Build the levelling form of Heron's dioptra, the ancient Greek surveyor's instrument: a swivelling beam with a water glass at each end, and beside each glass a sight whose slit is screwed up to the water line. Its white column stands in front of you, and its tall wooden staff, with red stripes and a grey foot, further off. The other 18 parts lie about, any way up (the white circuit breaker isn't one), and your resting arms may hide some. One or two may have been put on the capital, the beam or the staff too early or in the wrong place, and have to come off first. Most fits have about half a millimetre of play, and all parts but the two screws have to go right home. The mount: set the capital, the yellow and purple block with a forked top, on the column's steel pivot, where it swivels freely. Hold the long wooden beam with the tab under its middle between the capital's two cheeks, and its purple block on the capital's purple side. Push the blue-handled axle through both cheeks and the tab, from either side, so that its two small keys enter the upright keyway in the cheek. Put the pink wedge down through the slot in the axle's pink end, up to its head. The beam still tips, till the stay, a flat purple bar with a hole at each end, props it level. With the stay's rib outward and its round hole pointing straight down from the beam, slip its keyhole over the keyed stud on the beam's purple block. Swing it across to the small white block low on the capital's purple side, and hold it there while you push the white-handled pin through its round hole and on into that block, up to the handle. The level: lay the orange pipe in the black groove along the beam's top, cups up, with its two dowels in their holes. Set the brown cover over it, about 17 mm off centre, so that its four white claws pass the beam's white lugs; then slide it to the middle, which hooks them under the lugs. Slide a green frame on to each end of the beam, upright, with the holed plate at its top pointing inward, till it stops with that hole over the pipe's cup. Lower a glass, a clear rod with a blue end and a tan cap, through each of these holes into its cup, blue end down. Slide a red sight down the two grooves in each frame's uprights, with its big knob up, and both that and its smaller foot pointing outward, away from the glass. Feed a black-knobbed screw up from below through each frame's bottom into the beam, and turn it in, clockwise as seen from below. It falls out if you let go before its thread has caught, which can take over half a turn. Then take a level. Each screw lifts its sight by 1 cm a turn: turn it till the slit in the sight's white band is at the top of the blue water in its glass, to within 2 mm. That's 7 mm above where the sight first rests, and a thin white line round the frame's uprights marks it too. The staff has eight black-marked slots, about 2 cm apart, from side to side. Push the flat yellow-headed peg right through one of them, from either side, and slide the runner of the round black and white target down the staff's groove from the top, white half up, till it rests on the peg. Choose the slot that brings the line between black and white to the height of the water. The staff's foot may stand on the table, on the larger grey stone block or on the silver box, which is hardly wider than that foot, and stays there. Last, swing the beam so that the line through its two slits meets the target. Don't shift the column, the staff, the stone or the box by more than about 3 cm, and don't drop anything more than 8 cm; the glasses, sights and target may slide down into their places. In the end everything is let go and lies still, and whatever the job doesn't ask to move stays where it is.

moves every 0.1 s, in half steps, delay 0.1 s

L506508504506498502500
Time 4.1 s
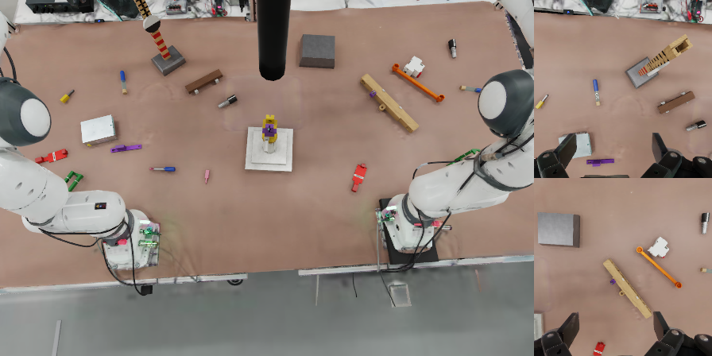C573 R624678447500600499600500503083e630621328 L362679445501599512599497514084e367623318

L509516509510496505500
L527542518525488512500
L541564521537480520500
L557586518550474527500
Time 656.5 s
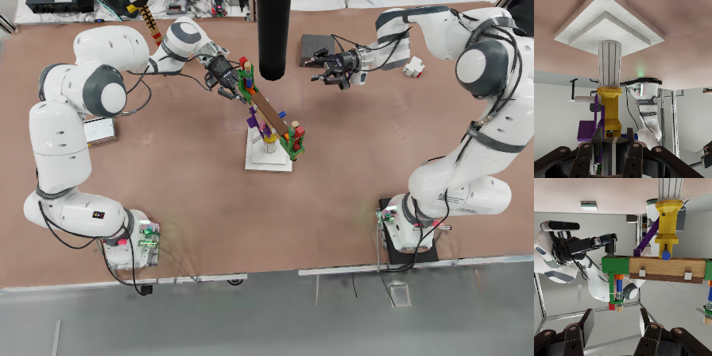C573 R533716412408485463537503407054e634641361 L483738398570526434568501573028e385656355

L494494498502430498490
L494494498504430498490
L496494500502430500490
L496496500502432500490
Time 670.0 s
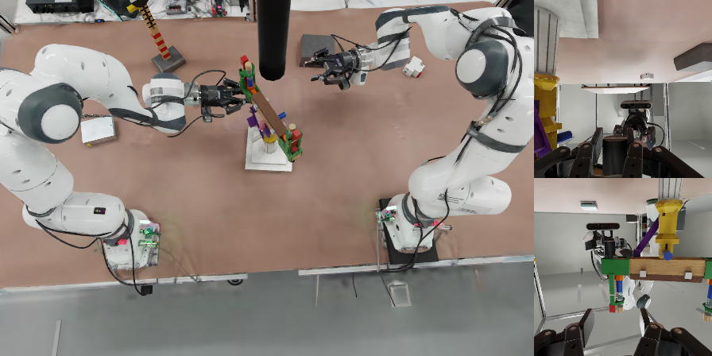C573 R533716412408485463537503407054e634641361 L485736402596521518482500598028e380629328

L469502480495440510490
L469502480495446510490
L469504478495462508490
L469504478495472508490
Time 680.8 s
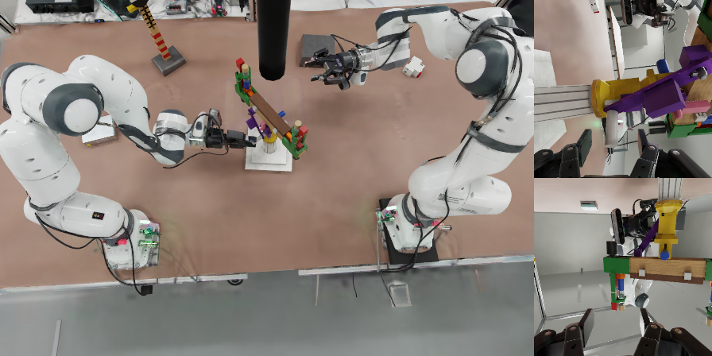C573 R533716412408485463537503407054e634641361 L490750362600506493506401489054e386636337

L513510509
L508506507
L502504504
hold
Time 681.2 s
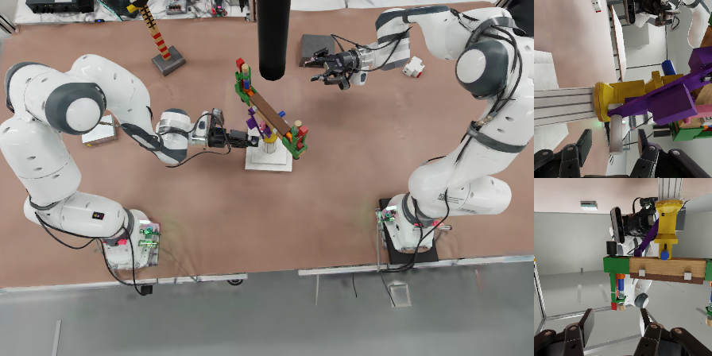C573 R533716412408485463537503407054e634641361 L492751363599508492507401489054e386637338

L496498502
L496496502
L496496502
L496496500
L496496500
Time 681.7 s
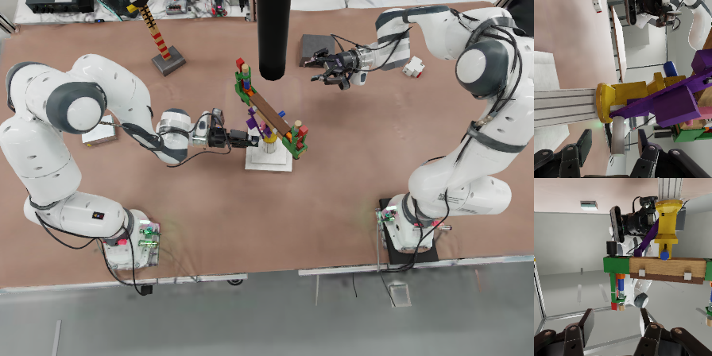C573 R533716412408485463537503407054e634641361 L492751363599508492507401489054e386638339

L498496498
L498498496
L498498496
L498498496
L498498498500502502460
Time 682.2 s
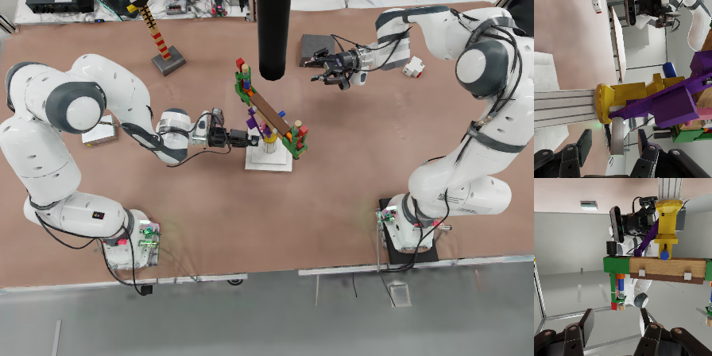C573 R533716412408485463537503407054e634641361 L492751363599507493506401489054e386638339

L498498498500502502460
L498498498500502502460
L498496498500502502463
L498496498500502502478
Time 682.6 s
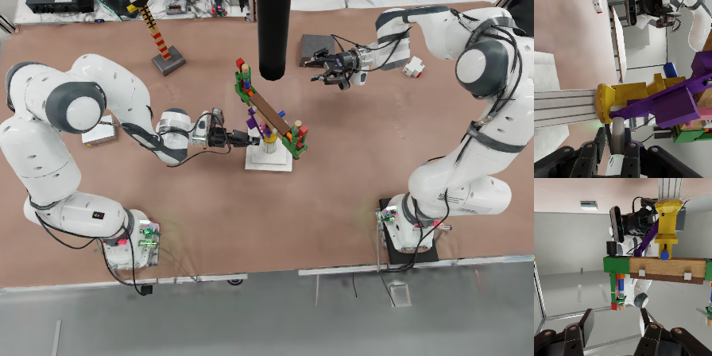C573 R533716412408485463537503407054e634641361 L492751363599507493507401490018e386638339

L496502498500502502486
L496502498502502502486
L496502496502502502486
L496502496
L496502496
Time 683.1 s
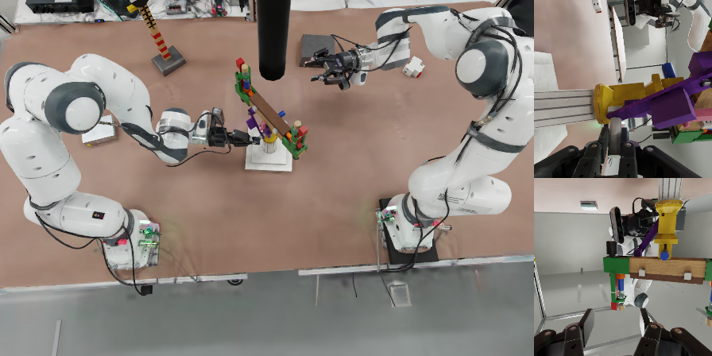C573 R533716412408485463537503407054e634641361 L492751363599507492507401490014e386637338

L496502496
L496502496
L496502496
L496502496
L496502496
L496502496
L496502498
L498502498
L498502498
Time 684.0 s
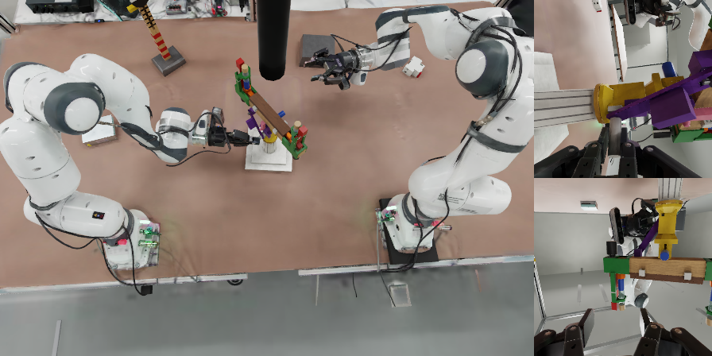C573 R533716412408485463537503407054e634641361 L492751363599508492507401489014e386637338

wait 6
L500502498500498500490
L502502498500496500490
L506502498500490500490
L510502499500486500490
L512502499500482500490
L516502499502480502490
L516502499504480502490
L514502501506482502490
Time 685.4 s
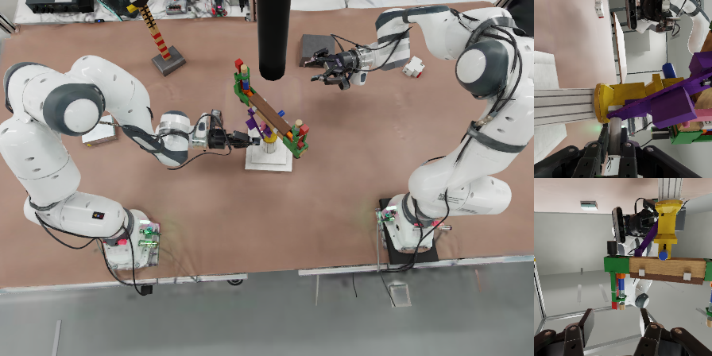C573 R533716412408485463537503407054e634641361 L492751363600507497507401492014e386637337

L514502501506486502490
L512502503506488502490
L512502503506490502490
L512502503506492502490
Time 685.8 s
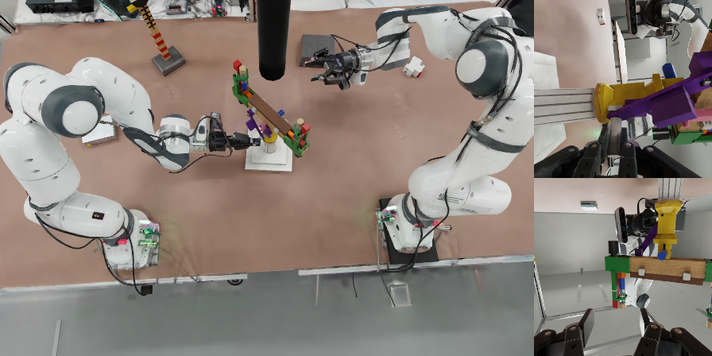C573 R533716412408485463537503407054e634641361 L492751362600507502508401492014e387636336

L512502503506492502490
L510502505504494502490
L510502505
L510502505
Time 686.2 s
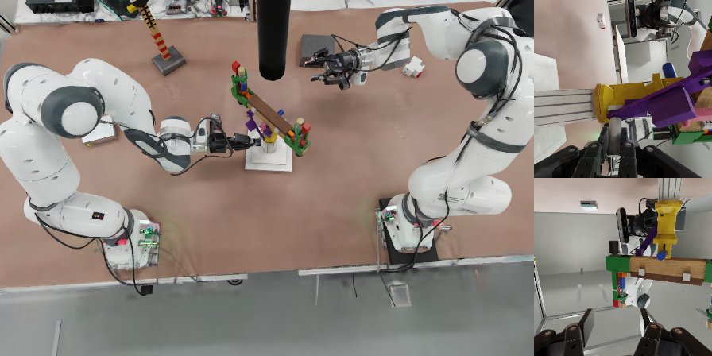C573 R533716412408485463537503407054e634641361 L493751362600508505508401491014e387636336

L510502505
L510502505
L510502505
L510502505
L510502505
L510502505
L510502505
L510500507498496504490
L512498507494492506490
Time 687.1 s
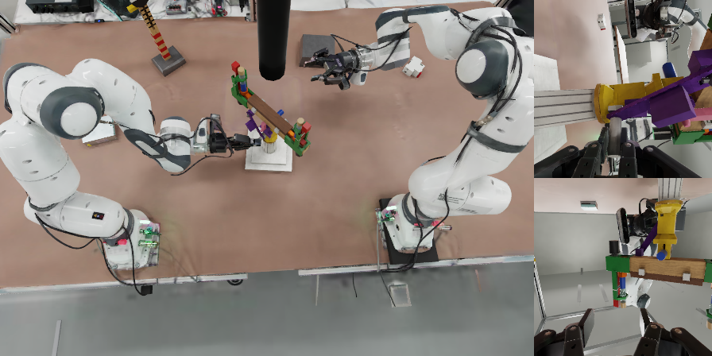C573 R533716412408485463537503407054e634641361 L493751362600508505509401491014e387635335

L510498507496494506490
L510498507496496504490
L510498507
L510498507
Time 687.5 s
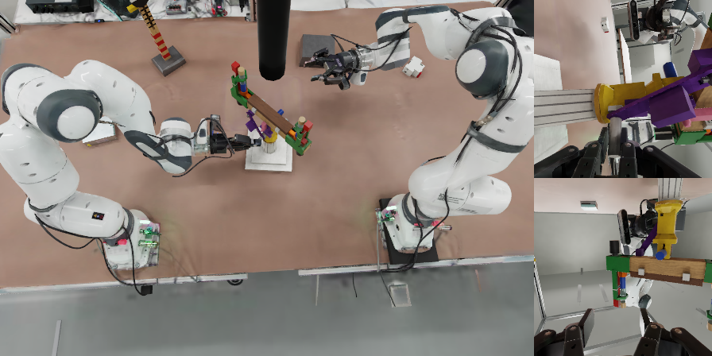C573 R533716412408485463537503407054e634641361 L493751362599511507511401491014e387634333

L510498507
L510498507
L508498507
L508498507
L508498507
L508498507
L508498507
L508498507
L508498507
L508498507
L508498507
L508498507
L508498507
L509498509
L511498511494500502490
L513498513492500501490
L513498513492500503490
L515498515492500503490
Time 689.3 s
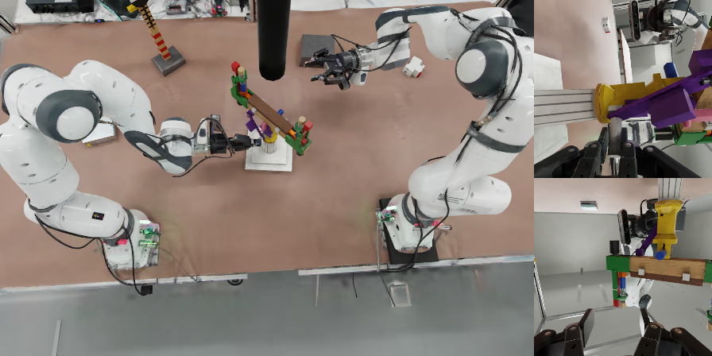C573 R533716412408485463537503407054e634641361 L493751362599511508512401492014e387634333

L515498515492498503490
L515498515494498500490
L513498513
L513500513498500496490
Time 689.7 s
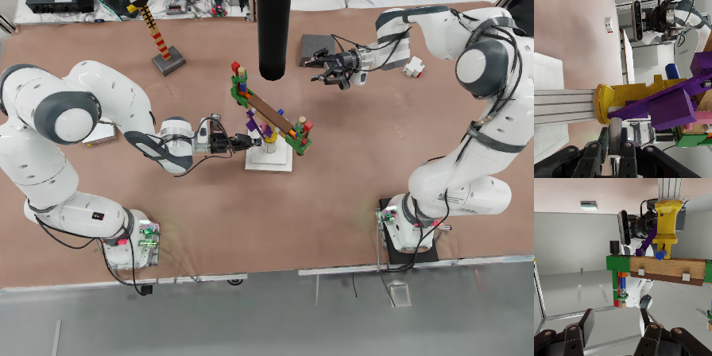C573 R533716412408485463537503407054e634641361 L493751362599513508513401493014e387633332

L513500513
L513500513500500494490
L513500513503500492490
L513500513500500494490
L513500513
L511500511
L509500511
L509500509
L509500509
L507500508
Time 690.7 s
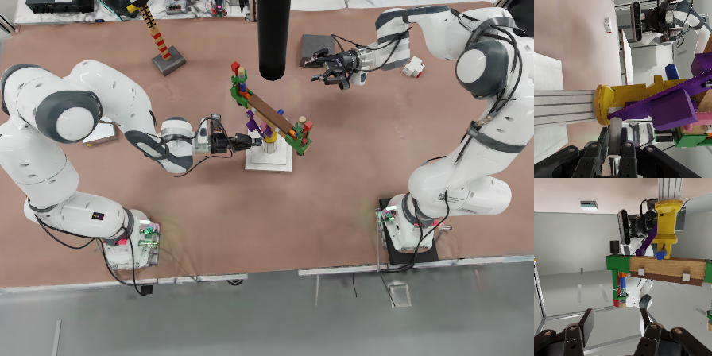C573 R533716412408485463537503407054e634641361 L494751362599512508512401493014e387634333

L507498508
L507498508
L507500508
L507500508
L507498508
L507498508
L507498508
L507498508
L507498508
L507498508
L506500504500500498526
L502502502500500498526
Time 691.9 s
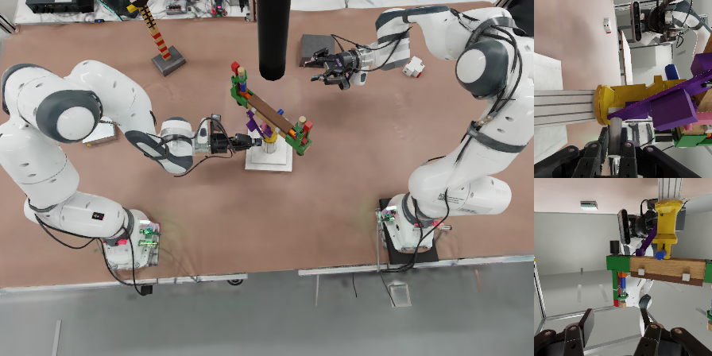C573 R533716412408485463537503407054e634641361 L494751362599511508512401493014e387634333

L502502502500500498526
L500500502500500498516
L498498500
L496494500
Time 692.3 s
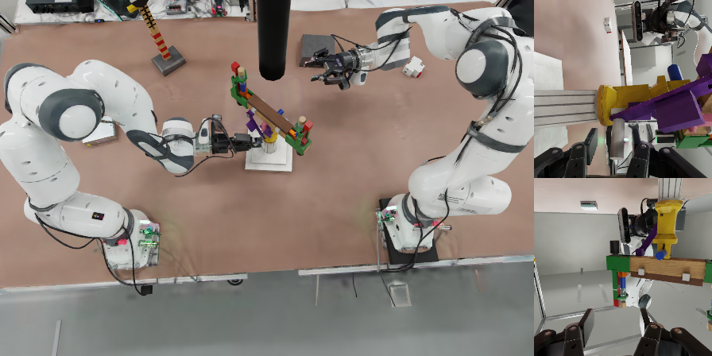C573 R533716412408485463537503407054e634641361 L494752363599511508511401494040e387635334

L496492500
L496492500
L496492500
L496492500
L496492500
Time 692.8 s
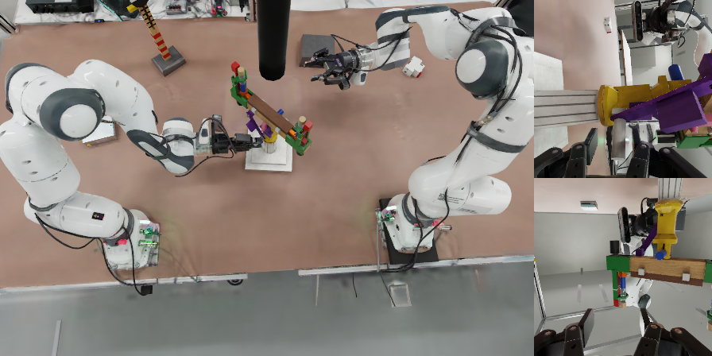C573 R533716412408485463537503407054e634641361 L495752363599511508511401494040e388635335

L494492500
L494494500
L494494500
L494496500
L488496497
L484496497
L471494490
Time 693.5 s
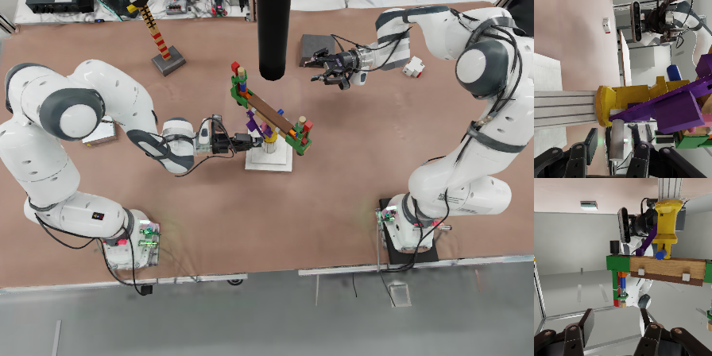C573 R533716412408485463537503407054e634641361 L494751363599510508511401493040e387635335

L459494481
L442492472
L428490463
L415488456
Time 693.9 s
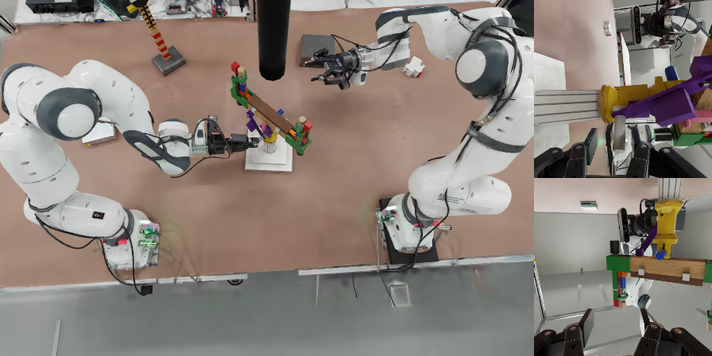C573 R533716412408485463537503407054e634641361 L490751362599510510510401494040e386634334

L405486452
L403486452
L405484452
L424486461
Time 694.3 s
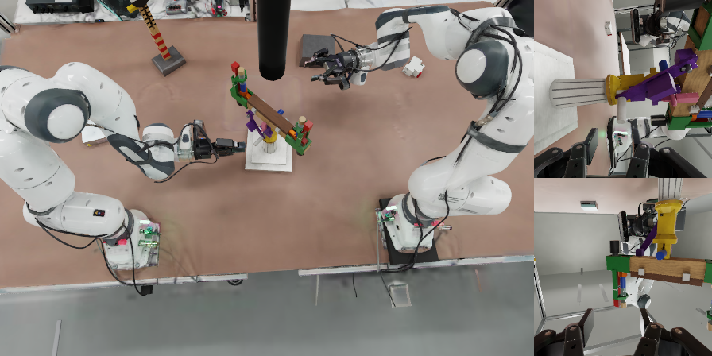C573 R533716412408485463537503407054e634641361 L477751357599510510510401494040e382631330

L442486468
L465488476
L481490483
L491492485
